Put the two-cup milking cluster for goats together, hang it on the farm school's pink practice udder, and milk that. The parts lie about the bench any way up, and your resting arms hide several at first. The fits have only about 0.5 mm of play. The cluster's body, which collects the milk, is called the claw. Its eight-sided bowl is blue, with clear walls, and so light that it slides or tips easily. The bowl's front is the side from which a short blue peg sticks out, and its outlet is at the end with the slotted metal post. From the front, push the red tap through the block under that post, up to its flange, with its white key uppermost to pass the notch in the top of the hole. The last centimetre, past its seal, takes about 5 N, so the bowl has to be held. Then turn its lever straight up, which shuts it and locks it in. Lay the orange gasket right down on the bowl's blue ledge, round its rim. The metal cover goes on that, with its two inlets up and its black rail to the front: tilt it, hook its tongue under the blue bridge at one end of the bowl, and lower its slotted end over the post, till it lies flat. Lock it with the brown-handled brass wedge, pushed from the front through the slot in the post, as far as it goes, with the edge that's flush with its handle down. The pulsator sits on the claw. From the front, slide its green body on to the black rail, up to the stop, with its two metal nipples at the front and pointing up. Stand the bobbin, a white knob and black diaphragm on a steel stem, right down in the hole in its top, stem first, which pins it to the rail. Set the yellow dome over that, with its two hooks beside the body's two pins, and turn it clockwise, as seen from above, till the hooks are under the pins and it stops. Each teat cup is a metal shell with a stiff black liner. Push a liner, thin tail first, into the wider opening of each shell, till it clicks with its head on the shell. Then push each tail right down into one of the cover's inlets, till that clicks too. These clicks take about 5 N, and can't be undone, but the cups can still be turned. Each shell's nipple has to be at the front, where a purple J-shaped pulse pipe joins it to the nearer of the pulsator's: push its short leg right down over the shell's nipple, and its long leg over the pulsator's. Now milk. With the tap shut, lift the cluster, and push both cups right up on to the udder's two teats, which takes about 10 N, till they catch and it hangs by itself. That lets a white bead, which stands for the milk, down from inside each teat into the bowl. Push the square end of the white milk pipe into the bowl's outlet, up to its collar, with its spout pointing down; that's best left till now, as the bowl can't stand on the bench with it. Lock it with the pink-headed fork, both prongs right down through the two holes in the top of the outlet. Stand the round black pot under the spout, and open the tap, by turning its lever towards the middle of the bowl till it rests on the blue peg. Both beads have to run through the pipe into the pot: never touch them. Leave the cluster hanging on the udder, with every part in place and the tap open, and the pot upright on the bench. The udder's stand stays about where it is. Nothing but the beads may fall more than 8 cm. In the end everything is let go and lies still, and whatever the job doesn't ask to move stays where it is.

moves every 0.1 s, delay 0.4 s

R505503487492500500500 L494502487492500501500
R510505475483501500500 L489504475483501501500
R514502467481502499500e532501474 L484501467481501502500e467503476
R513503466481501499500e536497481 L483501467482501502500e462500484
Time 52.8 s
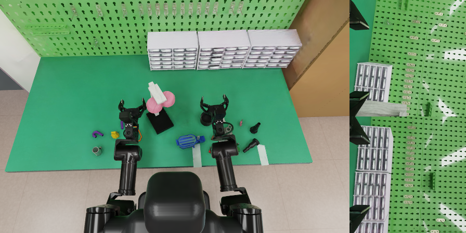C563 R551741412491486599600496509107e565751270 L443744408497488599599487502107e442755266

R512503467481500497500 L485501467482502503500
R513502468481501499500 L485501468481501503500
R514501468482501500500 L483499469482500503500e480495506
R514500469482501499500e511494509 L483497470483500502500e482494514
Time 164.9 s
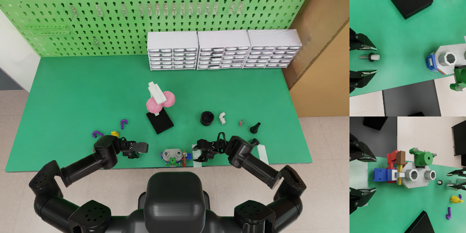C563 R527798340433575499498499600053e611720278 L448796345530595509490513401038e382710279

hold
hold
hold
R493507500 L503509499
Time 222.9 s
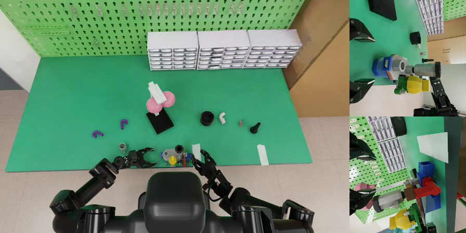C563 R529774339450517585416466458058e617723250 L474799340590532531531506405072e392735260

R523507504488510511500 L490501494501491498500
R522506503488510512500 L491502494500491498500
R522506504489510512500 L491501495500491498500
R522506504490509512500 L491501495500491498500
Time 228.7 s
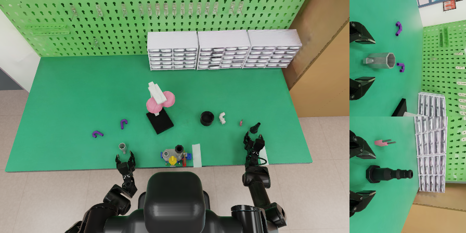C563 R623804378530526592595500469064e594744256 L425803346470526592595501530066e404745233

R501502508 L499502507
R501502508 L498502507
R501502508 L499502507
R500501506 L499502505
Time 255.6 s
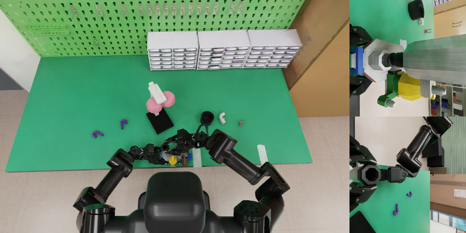C563 R487761339413549498497500600044e598731282 L493805339591541502502500400056e411747267

R500505499
R501504499
R501504499
R501504499
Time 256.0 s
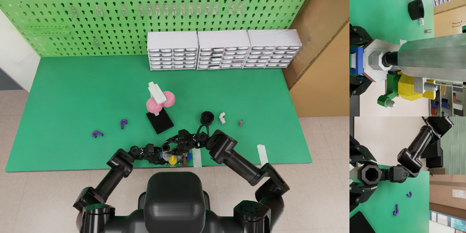C563 R488763340412548498497499600044e598731281 L493805340591541502502500400056e411747267

R501504499
R501504499
R501504499
R501504499
R501504499
R501504499
R501503499
R501503499
R501504499
R500499499
R500494499500501498490
R500494499
R500494500
R499494501
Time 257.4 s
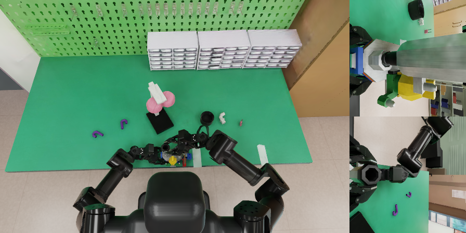C563 R487763340412548498497499600044e598731281 L493805340591541502502500400056e411747267

R500494501
R500494501
R500494501
R499495501
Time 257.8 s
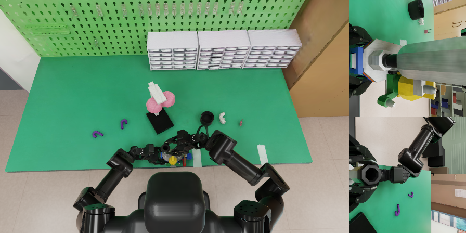C563 R487763339414550498498500600044e598731282 L493805340591541502502500400056e411747267

R499496501
R500498501
hold
hold
hold
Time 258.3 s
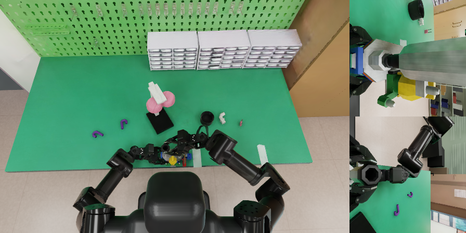C563 R487762339413550498498500600044e598731282 L493805340591541502502500400056e411747267

hold
R500502500499501498490
R499503500499502496490
R498502499501499499490
R499502497502496501490
R501505500499499501490
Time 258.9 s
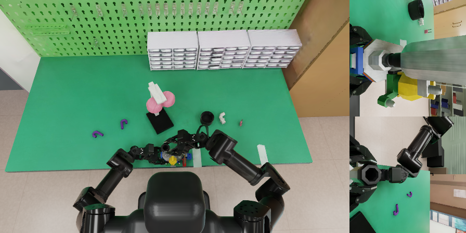C563 R487762339414550498498500600044e598731282 L493805340591541502502500400056e411747267

R501505502497503500490
R500504502498501499490
R498504500499498498490
R499504499501500498490
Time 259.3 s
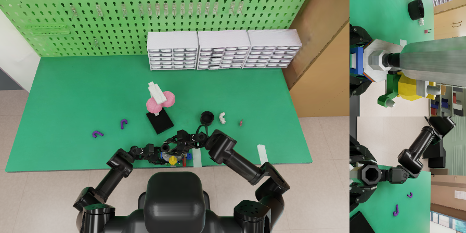C563 R487762339414551497496499600044e598731282 L493805340591541502502500400056e411747267

R500504498502503499490
R501505498500501501490
R502505500498498501490
R502505501
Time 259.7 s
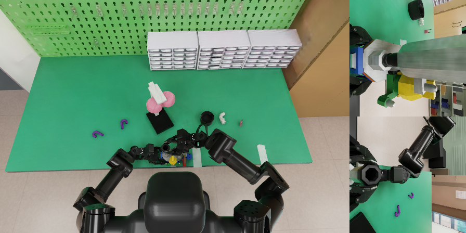C563 R487763340414551497497500600044e598731283 L493805340591541502502500400056e411747267

R500503501
R500503500
R500503500
R500502500
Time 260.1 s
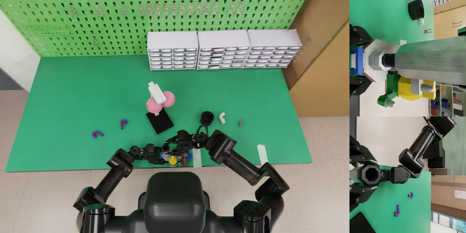C563 R487764339414550497496500600044e598731282 L493805340591541502502500400056e411747267

hold
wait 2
R500505500
R500508500
R500506500
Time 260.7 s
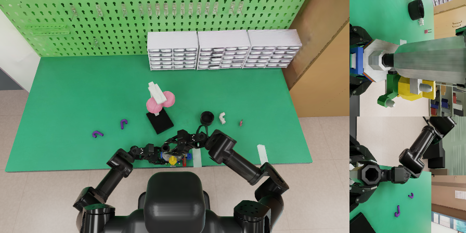C563 R487764339414550497496500600044e598731282 L493805340591541502502500400056e411747267

R500505500
R499506500
R499506499
R500506499500501500490
R500506500
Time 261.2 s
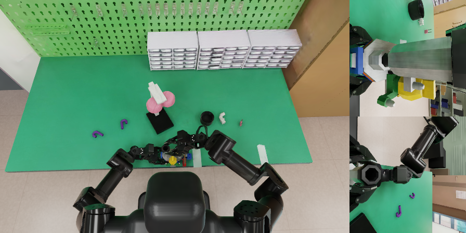C563 R488766340414551497496500600044e597732282 L493805340591541502502500400056e411747267

R499506500
R500505500
R500505499
R501505499
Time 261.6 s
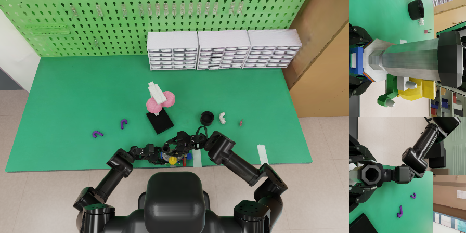C563 R487768340414551497497500600044e597732282 L493805340591541502502500400056e411747267

R501505499
R501505499
R501505499
R501505499
R501505499
R501505499
R501505499
R501505499
R501505499
R501505499
R501505499500501499515 L500500499500500500517
R501505499500501499515 L500500499500500500517
R500503498499500499512 L500500499500500500514
hold
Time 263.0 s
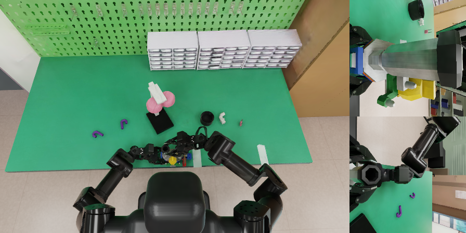C563 R487768340414550497497500600044e597732281 L493805340591541502502500400056e411747267

hold
R500498500
R500498500
R511491501 L486494500
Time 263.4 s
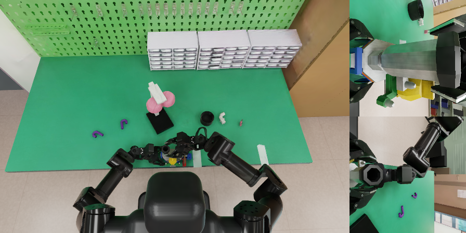C563 R487770339414552498498500600057e597733281 L493805340591541502502500400071e411747267

R524485501 L472488500
R526486503 L472490501
R522484502506497502500 L475491500497493501500
R521479501510492504500 L472490500495486501500
R519484502509493502500 L470493498494483502500
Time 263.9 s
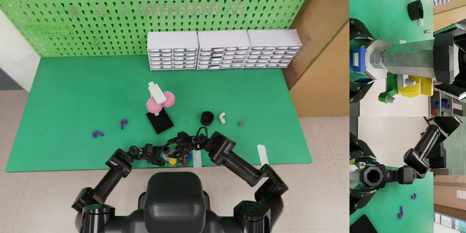C563 R490768339414551497497501600057e599732281 L490803339591541502502500400072e409746265

R513490504508495501500 L473495497494482502500
R509490503508494502500 L476495497494482501500
R509490504507494502500 L475496497493482501500
R509490504507495501500 L475496499493481501500
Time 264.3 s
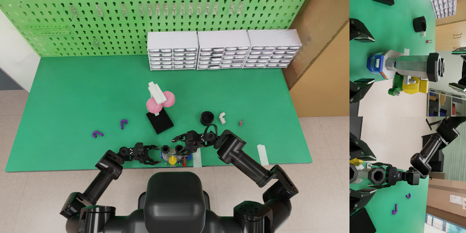C563 R498760339412548495490491599057e605727279 L478799341590542513516496401072e400743259

R508490504508495501500 L475496500493481501500
R508490503508494501493 L475497501493482502489
R509490504507494501493 L475497502494482502489
R509489504508494500495 L475496504494481501491
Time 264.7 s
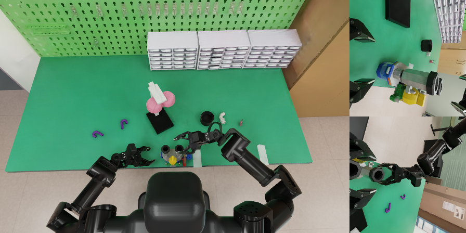C563 R501755340411545492481481596057e606726278 L468797341582546533543488410072e393738248

R508489504508494500500 L475497503493481501500
R508489504508494500500 L475497505494482501500
R508490504508494500500 L476497506494482501500
R507489504508494500495 L476498507494481501488
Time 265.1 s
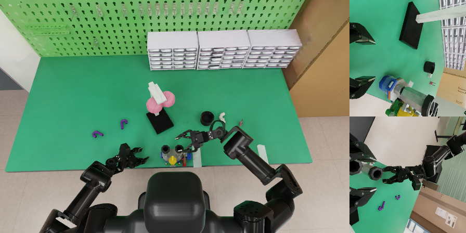C563 R503751340411545488473470591052e607724279 L457796343569552550566482427062e389735240

R506489504507494500495 L476497508494481501488
R506489504508494499493 L476498509494481501491
R506489504508494499495 L476497510495481501500
R506488503508494499493 L477497510495481501500
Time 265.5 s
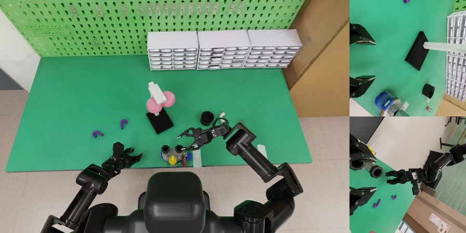C563 R506747340412546485464460584050e607723281 L446795345552559562584478450059e390734235

R505489503508494499495 L476497511494481501500
R505489503508494499500 L476496514495481500490
R506489504508494499500 L476496515495481500490
R506488504508494498500 L476498514495481500492
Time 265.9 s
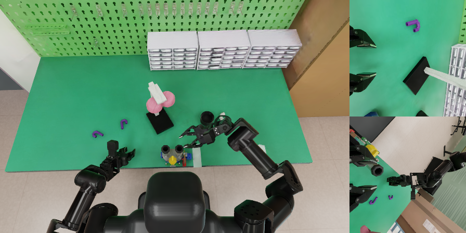C563 R509743341414548481456452576043e606722283 L435795348532566568595477478049e394738233

R506488504507494498500 L476497516495481501500
R505488503508494498500 L476498516495480501500
R505489504508494498500 L477498518495481500500
R506489503508494498500 L477499518495481500500
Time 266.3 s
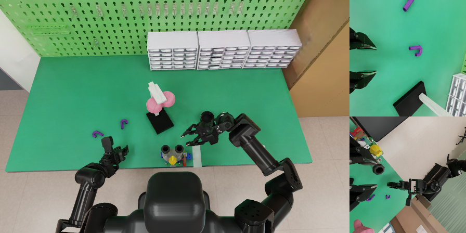C563 R511739341417552479448445565039e605720286 L425795352511573568597478507040e401744235

R505488504508495498500 L477498519495481500500
R505488503508495498500 L478500519495481500500
R505489503508494497500 L477500520495481500500
R506489503508494497500 L478500521495481500500
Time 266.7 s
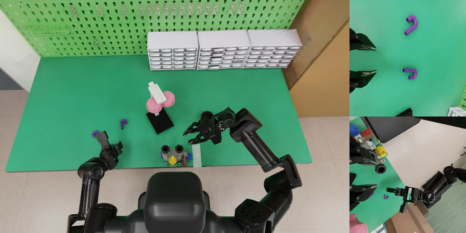C563 R513735342421557477441440554039e605718289 L414796357490578561592483536038e410750243

R505488503508494497500 L478500522495481500500
R505490503507495497500 L480501521496483500500
R504491503506496498500 L484500519497485500500e502493530
R503493503505497498500 L487501516497488500500e499492525
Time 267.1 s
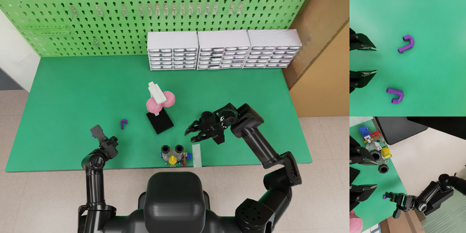C563 R516731342425562477435437542039e604716292 L403797362473583549579490561038e417752255

R502495502503498499500 L494500510498495500500
R501496502503499499500e503490503 L495499508499495500500
R502497502502499499500e504489503 L494501507498494501500
R504497502502498498500 L495501508498494500500
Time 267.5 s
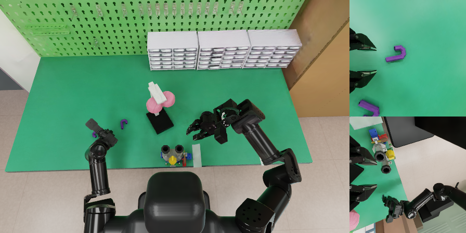C563 R518727343429567477430436531039e603713294 L394798369462585536562495579038e421751267

R503497502502499499500 L496500508499495500500e496494511
R501497501502499500500 L496500507499496500500e495494510
R501497500502499499500 L495500505498497500500
R502497501502499499500e503491502 L496500506499496500500
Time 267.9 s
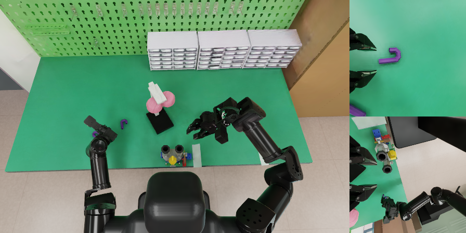C563 R518726343431568478428436527039e603711295 L391798371458586530555498584038e421749272

R502498501e504490502 L497499506500496500500
R503499502 L500500504
R502499501 L501500502
R501500501
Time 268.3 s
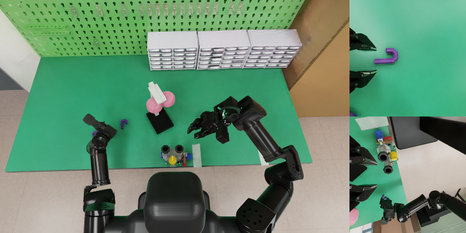C563 R518725343431569478427436524039e604709296 L388798373456586525550500587038e420747276

hold
L502500501
L502500501
hold
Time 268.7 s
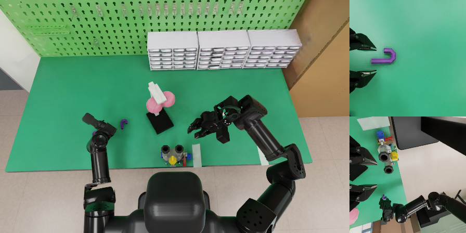C563 R519724344432570479427436523039e604707296 L388798374456586524547500588038e421746278

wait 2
L497507503
L494512504
L493513503
L493510503
L495508502
L495506502
L495506502
L495506502
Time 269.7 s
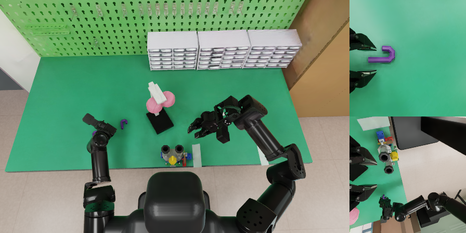C563 R519724344432570479427436523039e604707296 L386803376456587524547500588038e420745280

L496506502e492496502
L496504501e492496502
L496501500499501501467
L499500500500500500467
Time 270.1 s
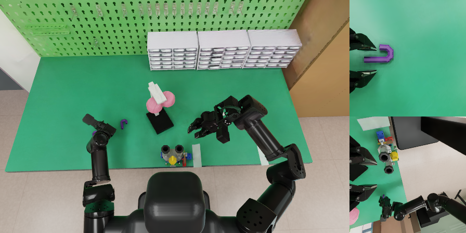C563 R519724344432570479427436523039e604707296 L385806377456587524547500588038e420744281

L499500500500500500478
L499500500500500500493
L500500500500500500493
L500500500500500500493
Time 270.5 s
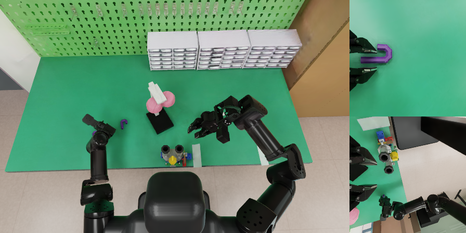C563 R519724344432570479427436523039e604707296 L384807377456587524547500588021e418743281

hold
hold
hold
hold
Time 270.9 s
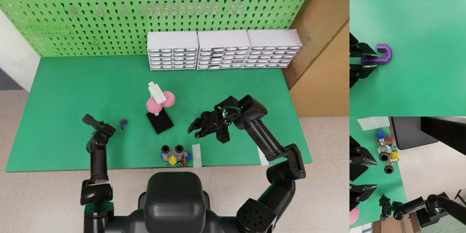C563 R519724344432570479427436523039e604708296 L384807377456587524547500588014e418743281

R489510497 L501485499
R479521494 L502470499500502499490
R476524490 L501467500
R486514492 L511476495504507498490
R495505496 L525483490506513496490
R498501499 L519491488504510497490
R498501499 L519491488504511497490
L526487488505514495490
